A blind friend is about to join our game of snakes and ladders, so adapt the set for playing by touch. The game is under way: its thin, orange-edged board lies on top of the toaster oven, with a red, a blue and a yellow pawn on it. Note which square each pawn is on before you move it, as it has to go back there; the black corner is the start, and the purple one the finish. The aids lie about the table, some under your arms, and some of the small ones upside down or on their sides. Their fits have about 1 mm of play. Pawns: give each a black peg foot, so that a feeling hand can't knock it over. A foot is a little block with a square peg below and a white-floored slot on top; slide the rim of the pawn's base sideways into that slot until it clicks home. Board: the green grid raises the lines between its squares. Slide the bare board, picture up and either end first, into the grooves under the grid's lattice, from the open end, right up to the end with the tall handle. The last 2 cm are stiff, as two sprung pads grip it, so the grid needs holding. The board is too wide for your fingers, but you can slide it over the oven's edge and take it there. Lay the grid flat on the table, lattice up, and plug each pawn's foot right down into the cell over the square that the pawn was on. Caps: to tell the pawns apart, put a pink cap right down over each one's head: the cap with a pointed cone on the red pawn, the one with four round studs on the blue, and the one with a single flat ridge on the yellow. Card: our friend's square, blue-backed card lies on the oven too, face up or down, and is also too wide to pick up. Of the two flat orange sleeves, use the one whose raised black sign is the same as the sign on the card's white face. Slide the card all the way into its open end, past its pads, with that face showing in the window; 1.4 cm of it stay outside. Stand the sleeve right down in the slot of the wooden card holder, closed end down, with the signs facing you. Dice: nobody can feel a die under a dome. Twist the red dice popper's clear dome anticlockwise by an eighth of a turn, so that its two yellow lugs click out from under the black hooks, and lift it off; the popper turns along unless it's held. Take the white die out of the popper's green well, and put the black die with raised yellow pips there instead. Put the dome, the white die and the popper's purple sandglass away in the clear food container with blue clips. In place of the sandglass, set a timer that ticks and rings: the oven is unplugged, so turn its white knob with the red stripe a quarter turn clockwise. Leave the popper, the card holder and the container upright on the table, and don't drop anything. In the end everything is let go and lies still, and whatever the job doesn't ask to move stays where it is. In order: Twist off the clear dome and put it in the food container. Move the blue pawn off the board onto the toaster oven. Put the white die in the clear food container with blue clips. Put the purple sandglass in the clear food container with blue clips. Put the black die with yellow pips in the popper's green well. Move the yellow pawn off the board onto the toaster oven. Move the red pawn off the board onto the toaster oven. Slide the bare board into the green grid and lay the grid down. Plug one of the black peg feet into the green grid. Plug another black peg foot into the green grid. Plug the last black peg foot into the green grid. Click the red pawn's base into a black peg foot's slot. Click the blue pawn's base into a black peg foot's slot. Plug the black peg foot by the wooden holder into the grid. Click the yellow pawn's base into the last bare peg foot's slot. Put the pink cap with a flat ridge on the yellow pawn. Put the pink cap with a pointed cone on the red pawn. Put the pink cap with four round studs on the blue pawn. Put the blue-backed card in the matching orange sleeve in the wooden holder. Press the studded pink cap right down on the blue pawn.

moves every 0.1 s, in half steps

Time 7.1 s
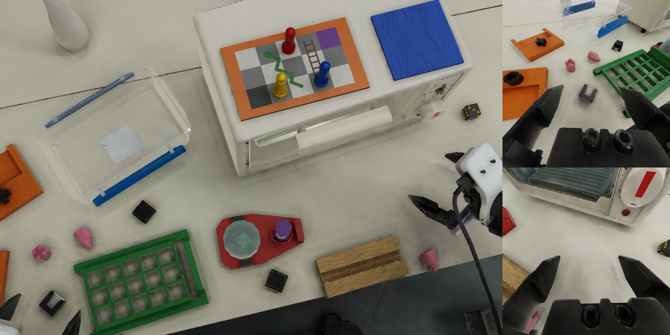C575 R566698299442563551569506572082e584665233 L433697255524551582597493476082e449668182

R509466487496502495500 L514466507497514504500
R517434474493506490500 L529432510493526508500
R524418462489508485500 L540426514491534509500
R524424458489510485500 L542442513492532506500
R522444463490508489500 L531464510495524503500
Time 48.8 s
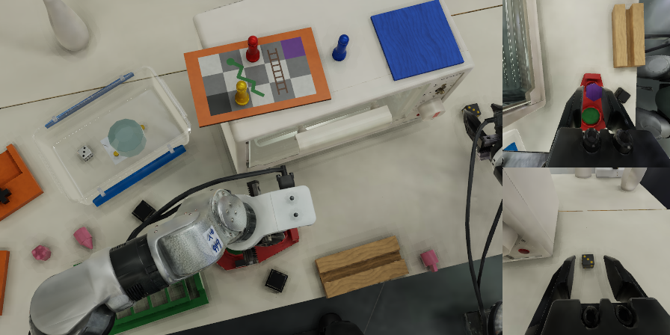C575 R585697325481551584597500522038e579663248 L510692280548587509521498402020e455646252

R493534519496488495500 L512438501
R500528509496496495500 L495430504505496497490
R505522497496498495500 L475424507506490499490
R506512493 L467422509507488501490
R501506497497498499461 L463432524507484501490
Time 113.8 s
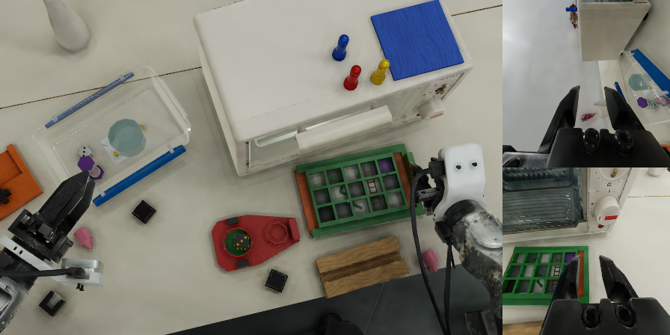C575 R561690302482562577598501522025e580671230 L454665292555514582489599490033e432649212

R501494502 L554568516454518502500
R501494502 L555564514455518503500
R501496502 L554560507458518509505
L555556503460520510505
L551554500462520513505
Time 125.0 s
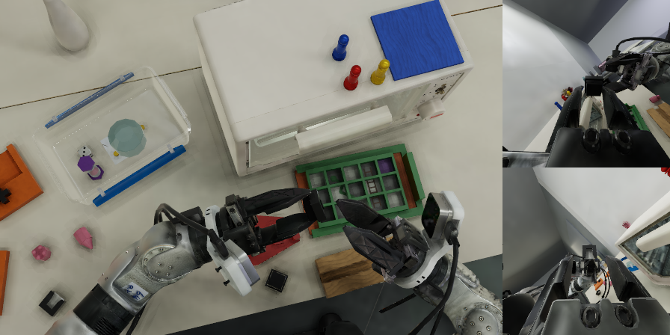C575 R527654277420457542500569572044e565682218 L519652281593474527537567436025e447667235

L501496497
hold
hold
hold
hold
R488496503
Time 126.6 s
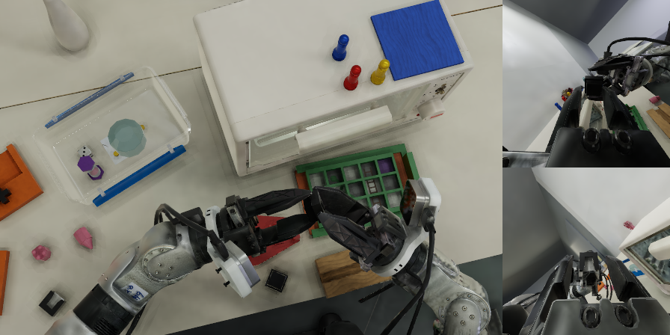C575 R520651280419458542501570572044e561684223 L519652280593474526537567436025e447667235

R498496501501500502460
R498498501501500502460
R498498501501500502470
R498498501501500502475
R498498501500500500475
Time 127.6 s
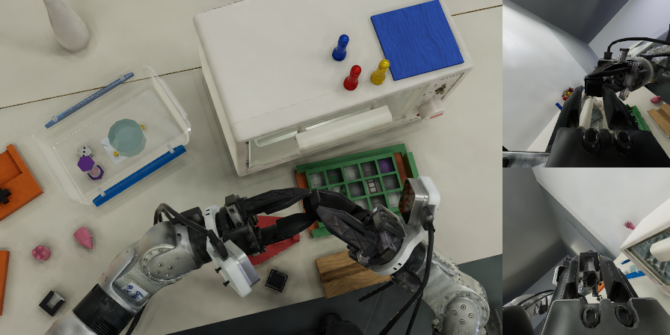C575 R520650280419458541500570572025e561684223 L519652281593473527538567436025e447667235

L502502499498502501518
L502502499498502501518
L500502500500500500516
L497498504
L497498504
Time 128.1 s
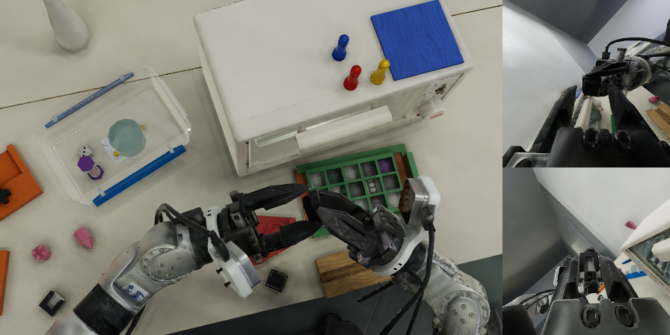C575 R520650280419457541499570572025e561684223 L519652280593474526537567436042e447667235

hold
hold
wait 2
L477506493
L454514486
R507516510498510486490 L442524481495502509500
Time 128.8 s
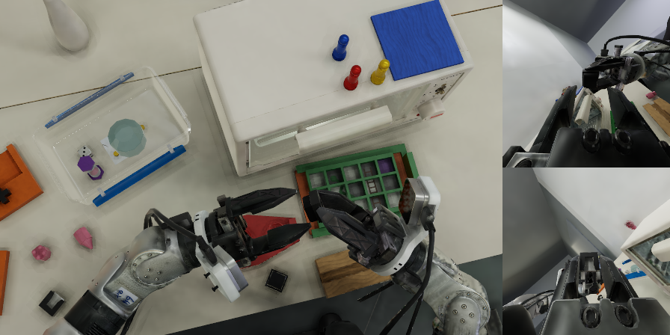C575 R520650280419458541501570572025e562684223 L514655279593476526536568436042e445666232

R515530522496516473490 L444526480491504513500
R519542526495522462490 L465532481487504524500
R520544528496522460490 L486534480483506530500
R519546526495522461490 L500538482479506534500
R522546527495522461490 L504540485478506537500
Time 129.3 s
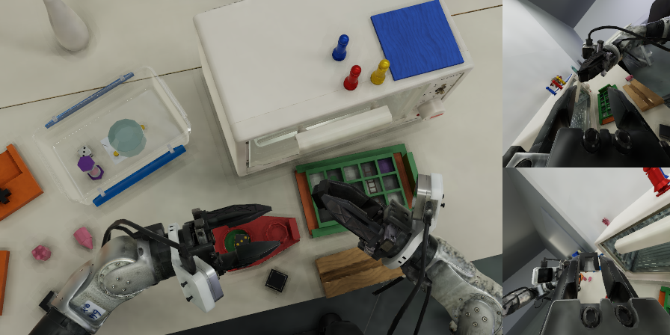C575 R524659285418482554529568567025e566682223 L508662275597498525520567429042e439660228

R521546526495522461490 L504540485476506538500
R524546526496522460490 L505542487477506540500
R523546525496522460490 L503544488476504538500
R524546526496524458490 L502546486476504538500e496484506
R524546526494522459490 L502546486477504540500
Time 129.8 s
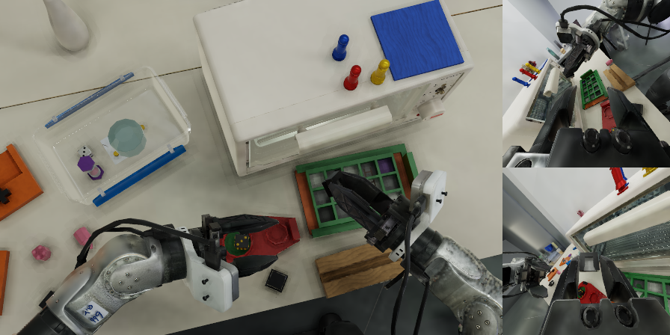C575 R528668291426509567559557557025e569681223 L509671272593530519498558419042e437654229

R523548525494522459490 L500542487477504540500
R523548525495522461490 L500540487479504541500
R521546526496522460490 L499546485475502541500
R521546526496522460490 L499548483475502541500
R523546525496522458490 L497548484475504541500
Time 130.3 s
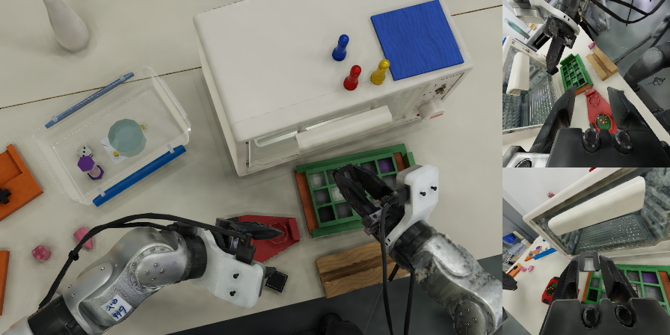C575 R533678296444532577581539543025e570680225 L509679270581558510479543412042e439650234

R525546524496522458490 L494548483476504542500
R525546524496520458490 L495548485478502542500
R523546525496522458490 L492548484478502543500
R525548524496522460490 L491548485478502542500
R518534516498516472490 L489534492485500529500
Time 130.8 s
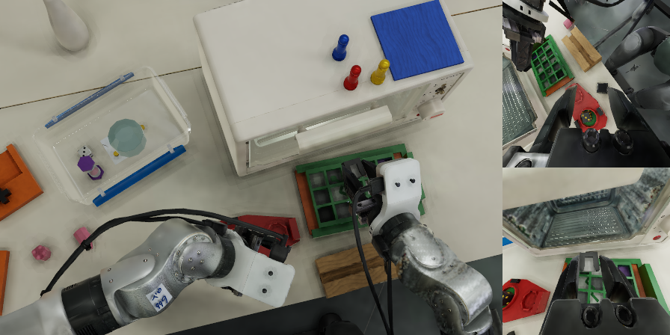C575 R537688300467548582594513530025e568680229 L509688265561579495466521408042e444647243

R514530511498514477490 L488530497488498526500
R510524513499512478490 L488526499491498524500
R511524515499512478490 L493524499491500524500
R511522510498510481490 L491522500492498521500
R508512507499508489490 L491518500493500519500
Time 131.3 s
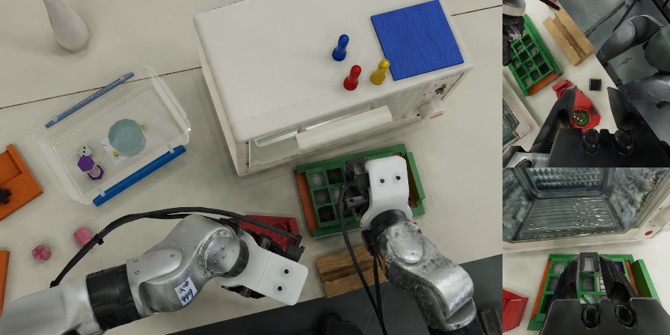C575 R538693302481553583597500523025e567681230 L509693264549586489463509408042e448647247

R504504503500504496490 L491518500493500519500
L492518502494500520500
L492518502494500520500
L490518502493498519500e519506513
L491512504497498512500e512508506
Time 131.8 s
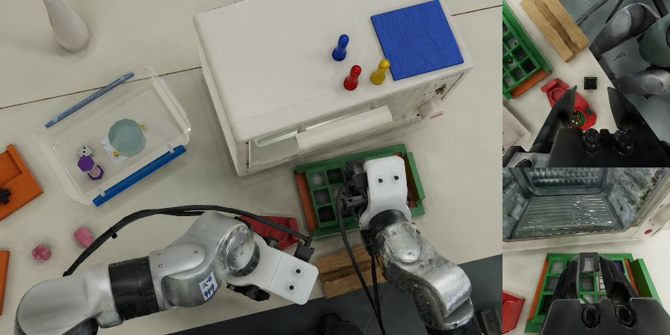C575 R539694302482554583598499522025e567681230 L508696262538591483460499408042e452646250

L493504508499498507500
L495500509
L496500506
L498498505
L496498506
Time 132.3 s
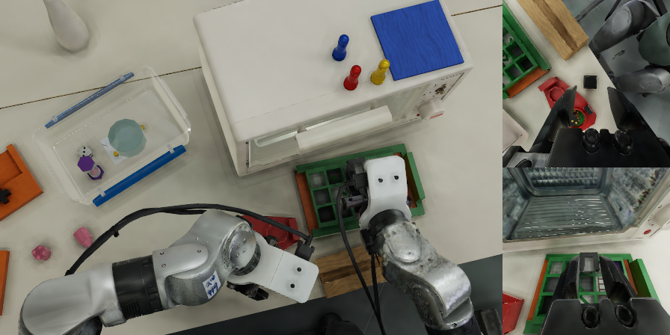C575 R539693302482553583598499522025e567681230 L507697263536591482461498408042e453647251

L498498505
L498500505
hold
hold
hold
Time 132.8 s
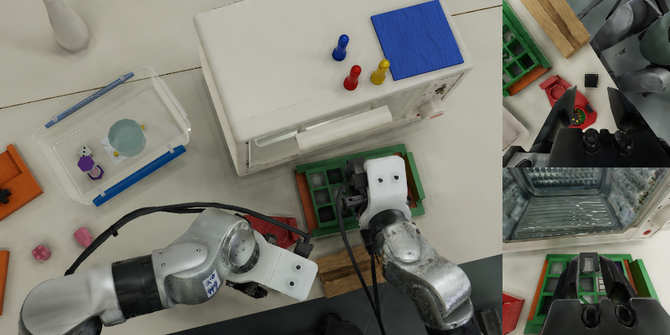C575 R539693302482553583598499522025e567681230 L507697263536592483461498408042e453647251

hold
R497502499
R496504497
R496508497500502500490
R496510497
R499514498
R501516497
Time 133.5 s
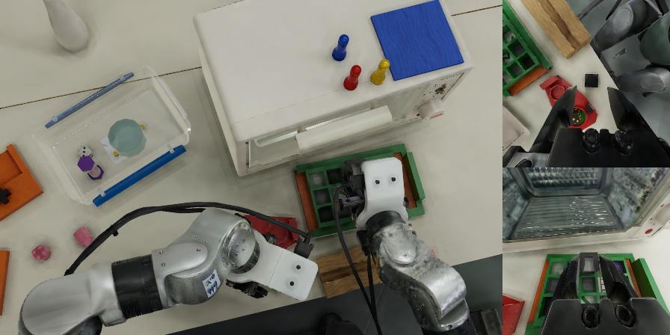C575 R538694302483552584598499520025e566682230 L507697263536592483461498408042e453647251

R501518497
R499518498
R499520498
R499522498
R501520497
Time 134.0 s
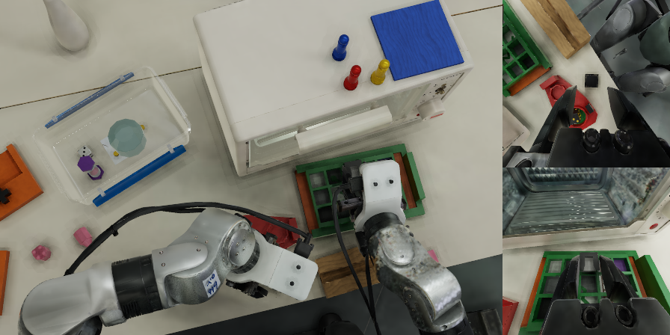C575 R538697302483552584598499520025e566682229 L507697263536592483461498408042e453647251

R501520497
R501518497
R501514497
R501512497
R500512496
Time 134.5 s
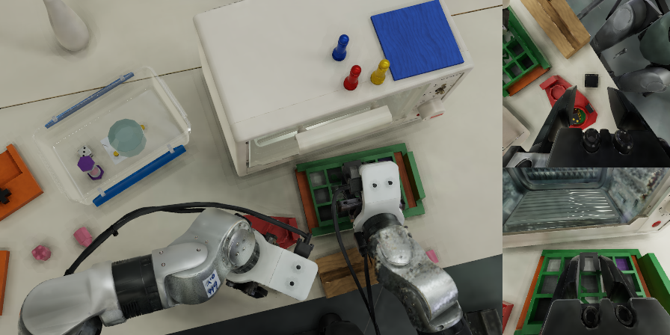C575 R538698302483551584598499520025e566682228 L507697263536592483461498408042e453647251

R502512495
R502512495
R502512495
R502512495
R502510495
R500500500500500500490
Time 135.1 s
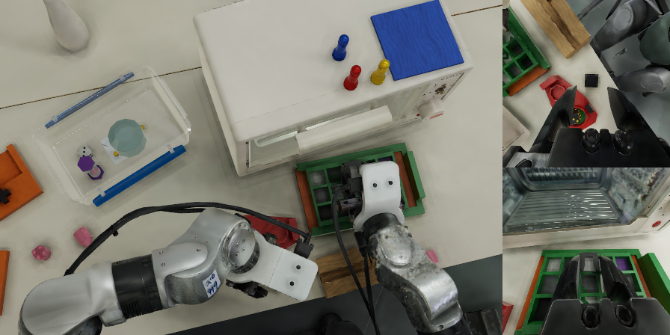C575 R538698303483551584598499520025e566682228 L507697263536592483461498408042e453648251

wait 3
L505520497502498499500
R500500500 L510542498
R500500500500500500514 L514552496
R500500500500500500511 L514548496
R500500500500500500509 L509530496
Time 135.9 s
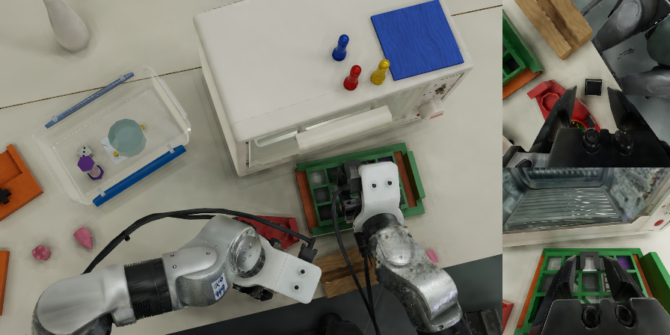C575 R538699302483552584598499521035e566682228 L509704263536592484462499408042e455651251

R501496502 L503516496
R501496502 L501506497
R501484497 L502504495498498501460
R502476495 L502504495498498501460
R501470493 L502502495497498499471
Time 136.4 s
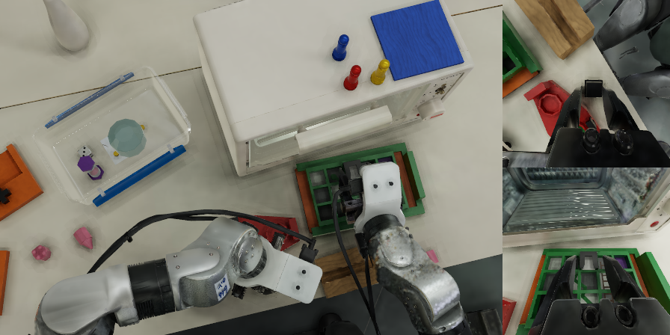C575 R538697302484552584598499520035e566682228 L509705263536592485463499407025e455652251

R501476497 L502502495497500499476
R501480497 L502502495497500499476
R499480498 L500502496497500499476
R499476498 L500502496
R499474498 L500502496
